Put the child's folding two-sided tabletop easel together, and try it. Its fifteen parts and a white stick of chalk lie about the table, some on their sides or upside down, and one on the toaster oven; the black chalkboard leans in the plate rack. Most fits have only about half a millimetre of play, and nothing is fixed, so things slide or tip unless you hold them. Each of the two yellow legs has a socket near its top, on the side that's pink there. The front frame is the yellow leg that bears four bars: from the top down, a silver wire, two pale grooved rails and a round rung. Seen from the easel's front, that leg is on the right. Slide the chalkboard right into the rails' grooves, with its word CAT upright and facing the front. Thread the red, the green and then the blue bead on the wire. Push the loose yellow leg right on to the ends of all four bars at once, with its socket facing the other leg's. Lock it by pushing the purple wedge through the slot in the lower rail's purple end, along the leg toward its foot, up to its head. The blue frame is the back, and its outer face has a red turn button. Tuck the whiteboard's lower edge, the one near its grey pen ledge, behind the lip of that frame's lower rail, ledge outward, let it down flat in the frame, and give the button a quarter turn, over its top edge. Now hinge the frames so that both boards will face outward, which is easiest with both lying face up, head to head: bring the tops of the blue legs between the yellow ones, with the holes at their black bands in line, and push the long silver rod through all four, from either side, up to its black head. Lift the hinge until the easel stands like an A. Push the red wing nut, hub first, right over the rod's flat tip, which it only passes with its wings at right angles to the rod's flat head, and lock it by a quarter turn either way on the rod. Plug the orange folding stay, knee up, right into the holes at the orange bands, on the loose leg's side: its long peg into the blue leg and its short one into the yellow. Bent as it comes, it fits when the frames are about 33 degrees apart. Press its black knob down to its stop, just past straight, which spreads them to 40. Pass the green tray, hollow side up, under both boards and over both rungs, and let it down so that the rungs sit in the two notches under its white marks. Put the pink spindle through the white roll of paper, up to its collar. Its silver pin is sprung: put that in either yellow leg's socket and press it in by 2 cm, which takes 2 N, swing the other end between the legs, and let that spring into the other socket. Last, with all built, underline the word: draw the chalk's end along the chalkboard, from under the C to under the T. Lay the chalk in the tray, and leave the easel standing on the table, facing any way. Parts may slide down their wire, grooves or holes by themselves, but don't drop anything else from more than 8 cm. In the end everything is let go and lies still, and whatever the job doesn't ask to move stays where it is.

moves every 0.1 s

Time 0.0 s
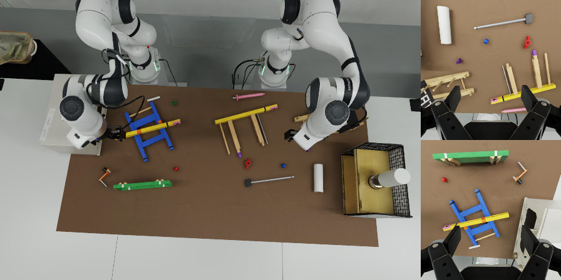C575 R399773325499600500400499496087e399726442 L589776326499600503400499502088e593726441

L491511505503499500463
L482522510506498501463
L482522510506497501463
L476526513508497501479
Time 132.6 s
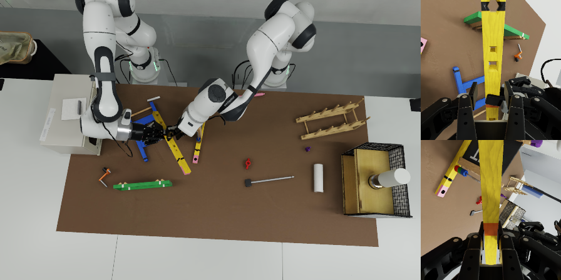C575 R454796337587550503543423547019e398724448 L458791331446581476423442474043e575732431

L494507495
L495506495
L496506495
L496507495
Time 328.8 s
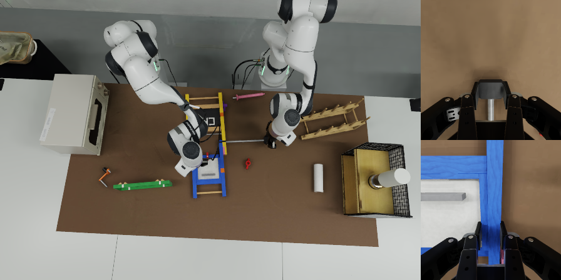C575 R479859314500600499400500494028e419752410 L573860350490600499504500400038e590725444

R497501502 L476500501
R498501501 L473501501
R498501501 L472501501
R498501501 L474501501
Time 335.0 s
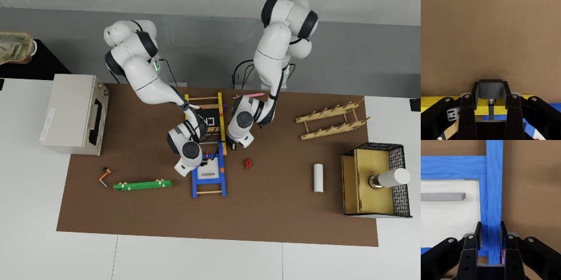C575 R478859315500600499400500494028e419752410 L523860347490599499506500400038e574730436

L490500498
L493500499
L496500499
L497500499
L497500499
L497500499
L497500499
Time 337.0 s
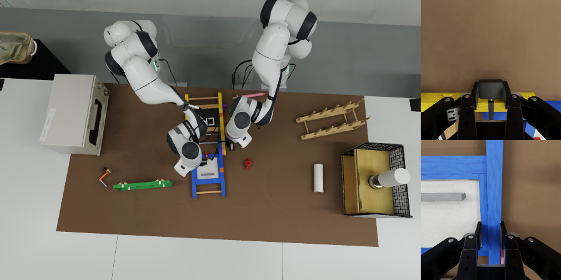C575 R478859315500600500400500494028e418752410 L522860347490599500506501400038e573731435

R501501500501500500514 L499500499499500499514
R501501500500500500513 L499500499499500499513
R501501500500500500513 L499500499499500499513
R503501500500500499508 L500501498500500499509
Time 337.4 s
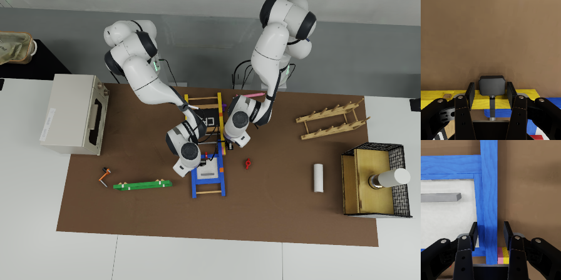C575 R476859315499600500400499495041e418752410 L520860348490600500505500400051e573731436

R507501500 L506501497
R507500500 L506501497
R508500500 L506501497
R508500500 L506501497
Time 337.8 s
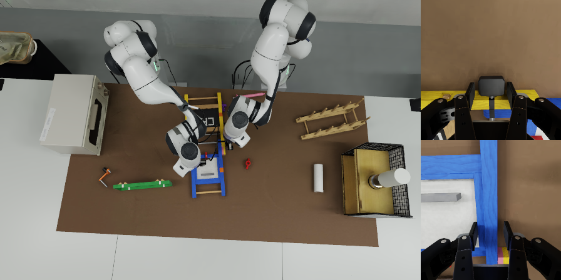C575 R476859315499600500400499495042e418752410 L520860347490600500505500400050e572731435

R508500500 L506500498
R507500500 L506500498
R508500500 L505500499
R508500500 L504500500
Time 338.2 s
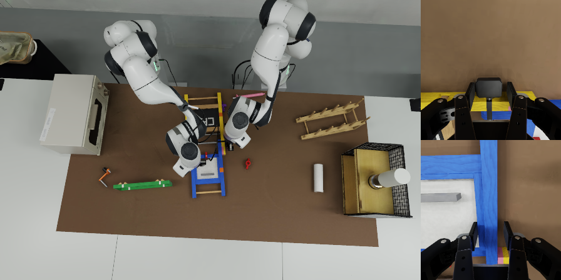C575 R476859315499600500400499495042e418752410 L521861347491600500506500400050e572731435

R508500500 L503500501
R507488500 L503487502
R507476500 L503475502
R507464500 L504463502
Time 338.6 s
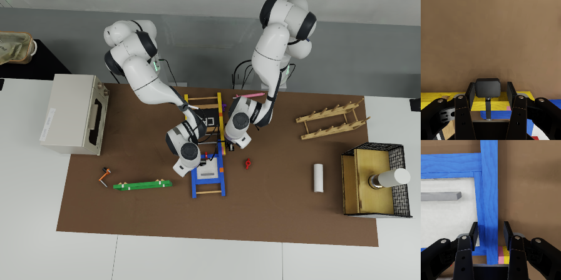C575 R476859316499600501400499496042e418751411 L521858346492600500505501400050e573731436

R507452498 L504455503
R496443502 L494451502499499504478
R485440506 L483450501499499507478
R474445512498498499500 L469464501499499510478
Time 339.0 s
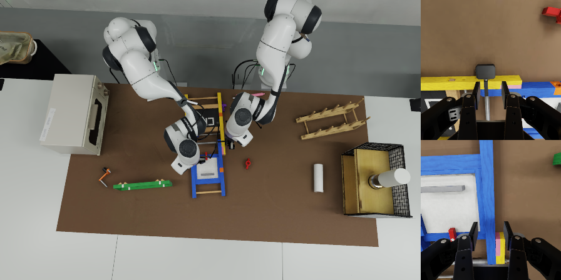C575 R476850317499600502400499497042e417748413 L521847345490599499505500400034e577728440

R466452518498498499500 L457478501500499512494
R463458522498497499500 L447491503501500514500
R473467519498497499500 L458498503501501511500
R474468519497497499500 L461508499500501511500
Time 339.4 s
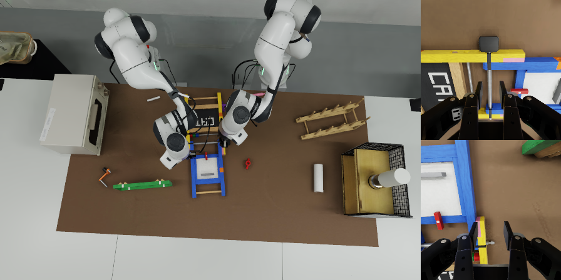C575 R464841322499600503400499497042e412739422 L509841346479598500506501400028e576728440

R474467520497497499500 L462515496499500512500
R470465521497497499500 L459520495498500513500
R478469514496497499500 L468517496498500510500
R476468514496497499500 L476519498498500507500
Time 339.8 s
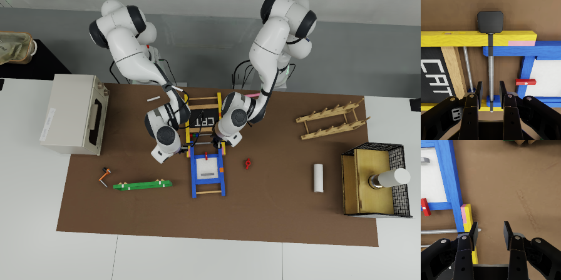C575 R455836328499600504400499498042e409733429 L500846346471596500506502400028e573730437

R474467516496497499500 L481519499498500506500
R470465518496497498500 L482521500497500506500
R477469513495497499500 L486517500497500505500
R475467514495497499500 L490511500498500504500
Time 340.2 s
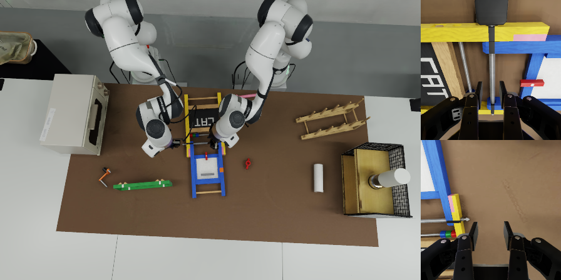C575 R446832333499600504400499498042e406729437 L497851346468595500505502400028e570732435

R473467515495497499500 L494505499498499503500
R469465517496497499500 L495501498498499503500
R476469512496497499500 L495499498497499503500
R474468514496497500500 L495499498498499503500
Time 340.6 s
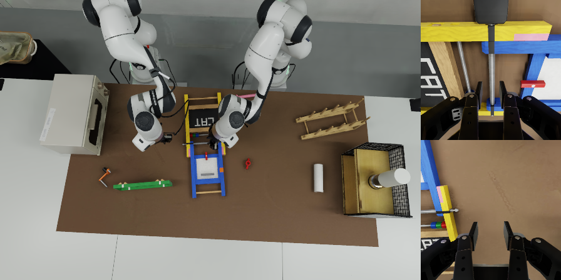C575 R438827338500600503400500498042e405725446 L496852346467595499506501400028e570732434

R473467516496497500500 L497500500498500502500
R468465519496497500500 L499501501
R476469514496497499500 L501502501
R475467515496497499500 L501501501
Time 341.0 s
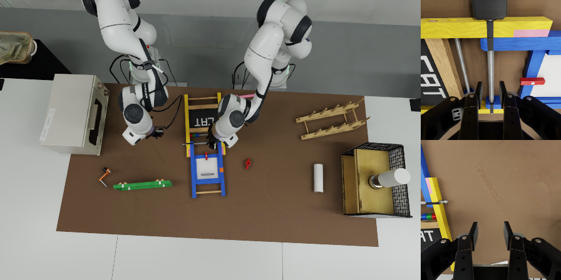C575 R429822343500600503400500498042e404723454 L495852346466594498506500400028e570732434

R473467517497497500500
R469465519497497500500
R477469513496497500500
R476468514496497500500
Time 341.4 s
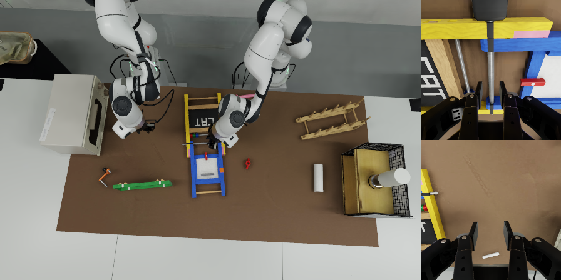C575 R420817349500600503400500499042e403722462 L495852346466594498506500400028e570732434

R474468515496497500500
R469466518497497500500
R476470512496497500500
R475469513496497500500
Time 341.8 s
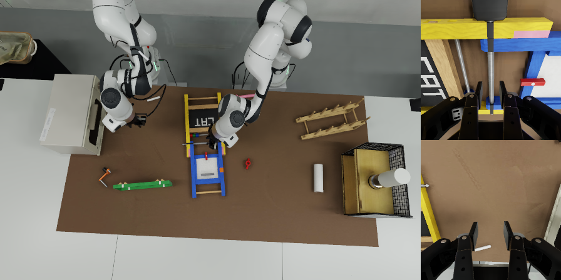C575 R411812354500600503400500499042e403721469 L495852346466594498506500400028e570732434

R474468515496497500500
R469466518497497500500
R477470512496497500500
R475469513496497500500
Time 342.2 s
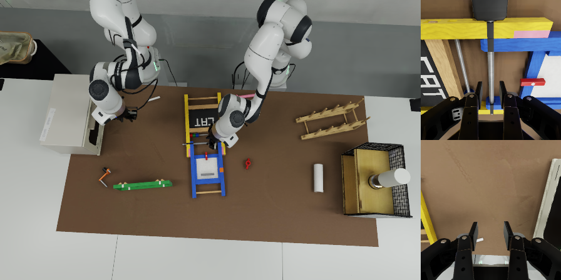C575 R402807359500600503400500499042e403721475 L495852346466594498506500400028e570732434

R473469515496497500500
R468466517497497500500
R475471512496497501500
R474470512496497501500
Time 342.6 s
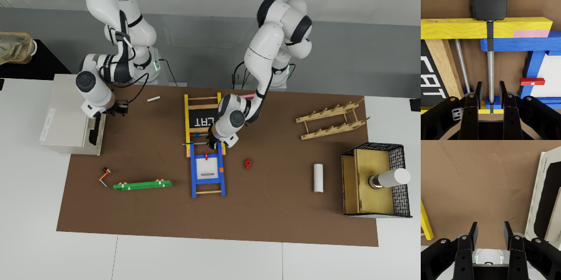C575 R394802364502600503400502500042e402722481 L495852346466594498506500400028e570732434

R475471512496497502500
R473471513497497502500
R474472511497497503500
R479475507497496503500
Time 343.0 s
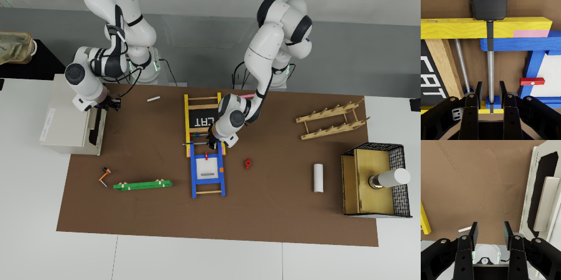C575 R388798369503600503400503500042e403722485 L495852346466594498506500400028e570732434

R481477505497496504500
R483478504497496504500
R483479504497497504500
R484479503497497504500
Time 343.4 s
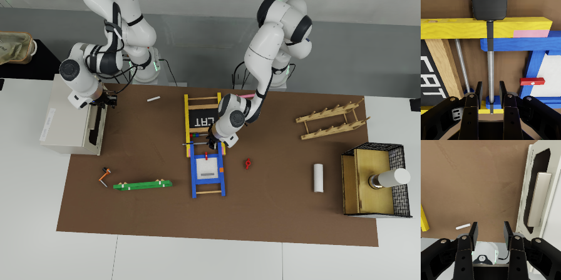C575 R384796371504600503400504500042e403722487 L495852346466594498506500400028e570732434

R485480503497497504500
R485480502497497504500
R485480502497497504500
R486480502497497504500
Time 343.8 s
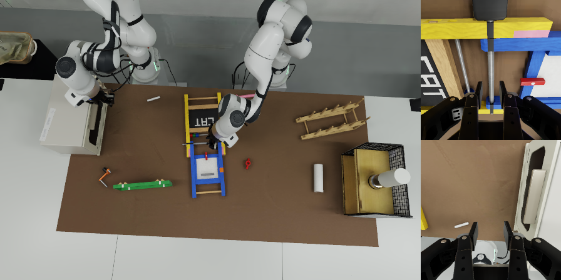C575 R382795372504600502400504500042e403723488 L495852346466594498506500400028e570732434

R488481501497497504500
R490483499498496504500
R492484498498496505500
R492484497498497505500
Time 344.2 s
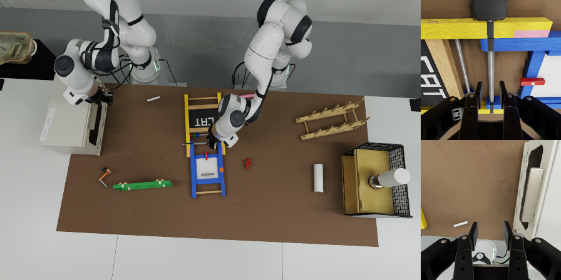C575 R381795373504600502400504500042e403723488 L495852346466594498506500400028e570732435

R493484497497497504500
R493484497497497504500
R494485496497497504500
R496488497498498503500
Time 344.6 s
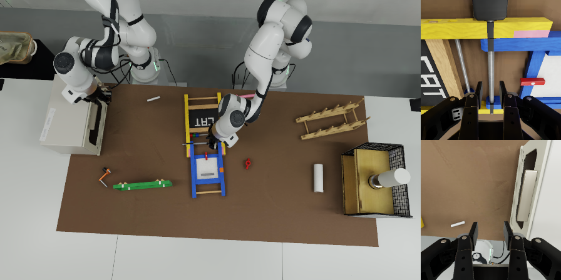C575 R379792373501600500400501498042e403723489 L495852346466594498506500400028e570732435

R498493497
R500498498
hold
hold
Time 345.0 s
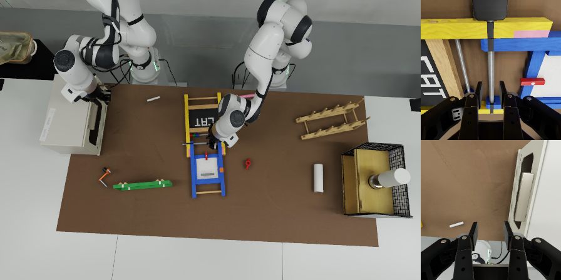C575 R379790372500600499400500497042e403723490 L495852346466594498506500400028e570732435

hold
hold
hold
hold
hold
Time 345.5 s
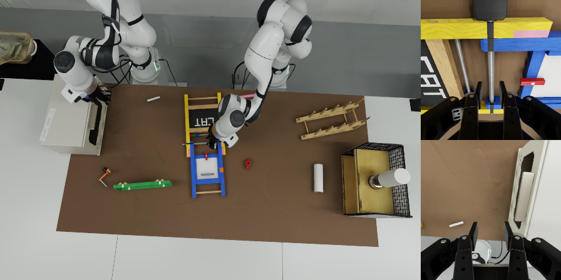C575 R379791372500600500400500497042e403723489 L495852346466594498506500400028e570732435

hold
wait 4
L497507500
L495512500500499500500
L493516499
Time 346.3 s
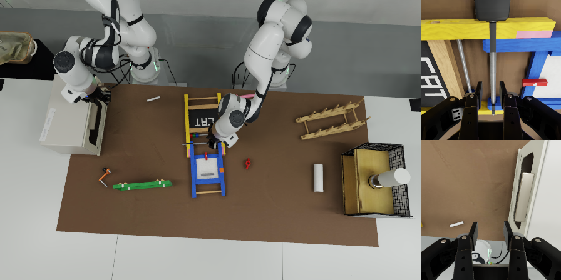C575 R379791372500600500400500497042e403723489 L495853347466594499505500400028e570732434

L492518497500498501500
L492516494
L492515492499497501500
L491514491498497502500
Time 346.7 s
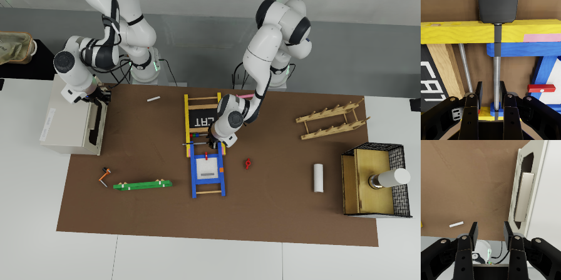C575 R379791372500600500400500497042e403723489 L495856348468595500505501400028e568733433

L489514491498497502500
L488514491498497502500
L489513491499497502500
L490511490499497502500
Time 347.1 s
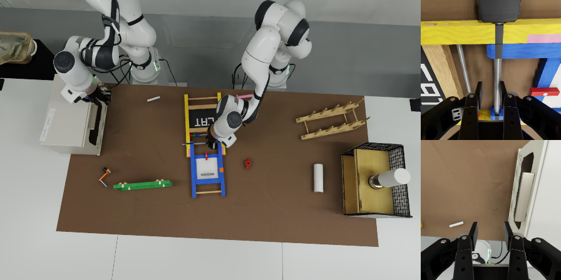C575 R379791372500600500400500497042e403723489 L494858348468595499505501400028e567734432

L490508490499497502500
L491508491499497502500
L491507491499497503500
L491507491499497503500
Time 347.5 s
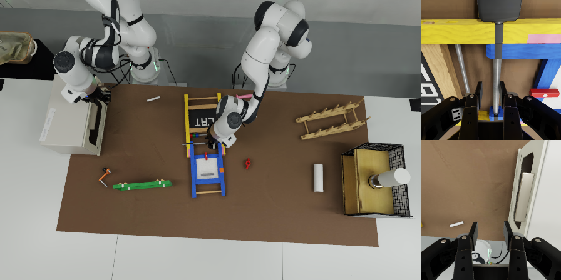C575 R379791372500600500400500497042e403723489 L494859348467595499506501400028e567734432

L492506492
L494504493
L497501495
L499499497
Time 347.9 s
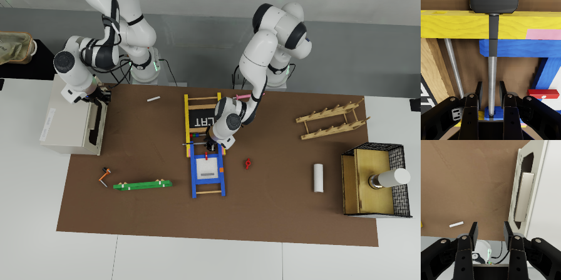C575 R379791372500600500400500497042e403723489 L492861345466594498508501400028e565736430

L500498499
L501498501
L502499501
L502499501
L502499502
L501499502
L501499502
L501499502
L501499502
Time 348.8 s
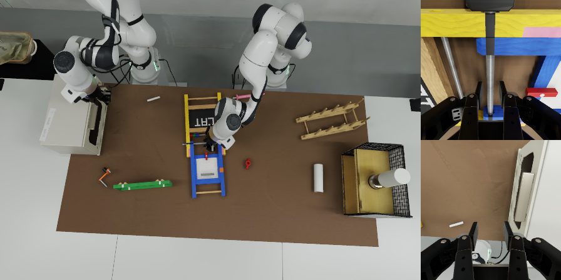C575 R379791372500600500400500497042e403723489 L492860345465594498508500400028e565736430

L501499502500500499472
L501499502500500499472
L501499502500500499473
L501499502500500499489
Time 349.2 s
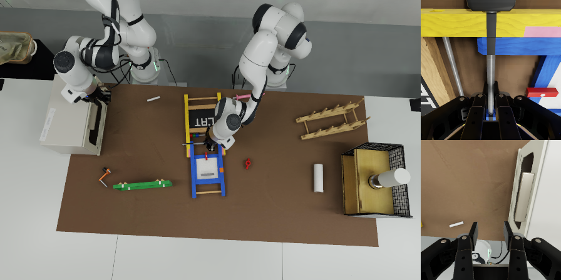C575 R379791372500600500400500497042e403723489 L492860345465594498508500400010e565736430

L501499501500500499491
L501499502500500499491
L501499501500500499491
L501499501
L501499501
L501499501
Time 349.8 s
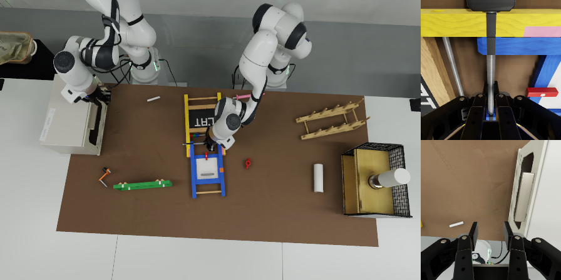C575 R379791372500600500400500497042e403723489 L492860345466594498507500400009e565736430

L501499501
hold
hold
hold
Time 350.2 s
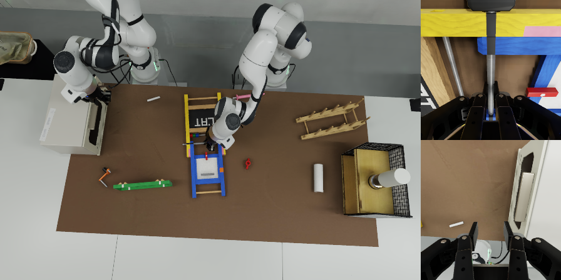C575 R379791372500600500400500497042e403723489 L492860345466594498508500400009e566736431

hold
L501484501
L500469500
L500455500
L500445500
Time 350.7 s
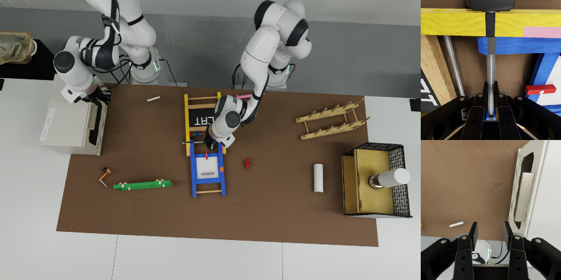C575 R379791372500600500400500497042e403723489 L492854346467594497508500400009e568733433

L500441499
L500440498
L499441497
L497441496
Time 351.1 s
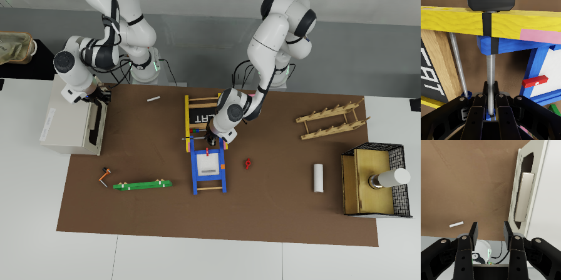C575 R379791372500600500400500497042e403723489 L493839347467594497508500400009e573729439

L496442495
L495442494
L495443493
L494445493
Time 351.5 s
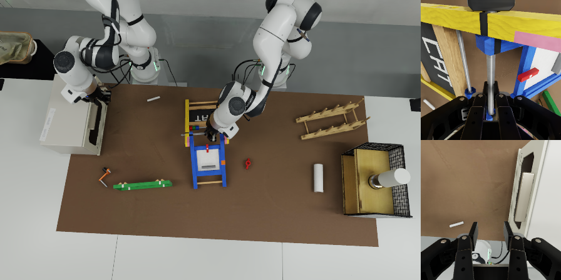C575 R379791372500600500400500497042e403723489 L494822347467594498508500400009e578727445

L494449492
L494453492
L494458491
L494461491
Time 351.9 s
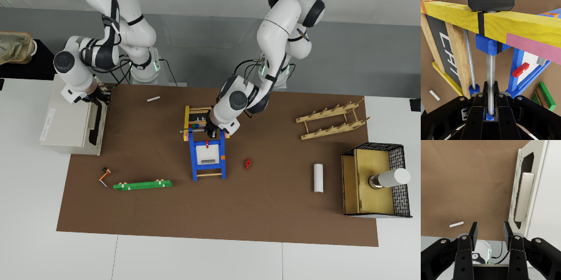C575 R379791372500600500400500497042e403723489 L493810348467594498508500400009e580726447

L494462491
L494462491
L494462490
L495462490
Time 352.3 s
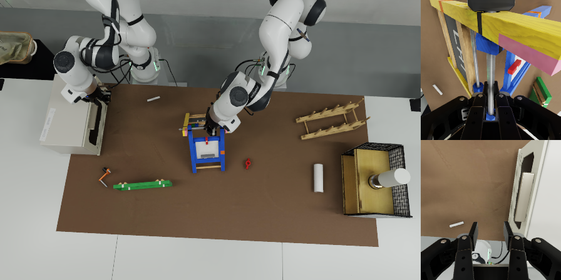C575 R379791372500600500400500497042e403723489 L493802348467594498508501400009e581725448

L495470490
L495478490
L494485491
L494488491
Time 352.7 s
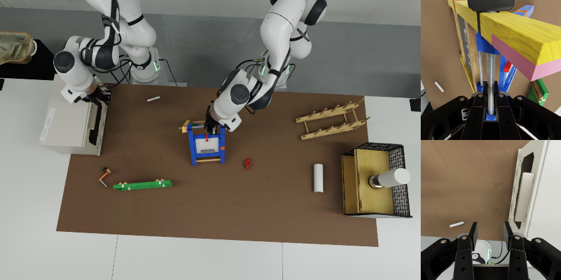C575 R379791372500600500400500497042e403723489 L494798347467594498508501400009e582725449

L493490491
L493493492
L493497494
L494499497
